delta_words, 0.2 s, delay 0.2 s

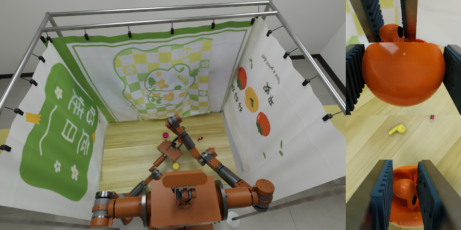R 48 1230 614, 32 93 19, 72 -11 -69, 16. L 34 1255 584, 67 6 74, 74 -2 -67, 48. Camera 1395, -1 84 54, 100 2 0

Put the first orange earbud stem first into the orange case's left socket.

R left 5 down 4 near 3 tipaway 0 close 6 L left 2 up 4 away 1 tipaway 0 close 43
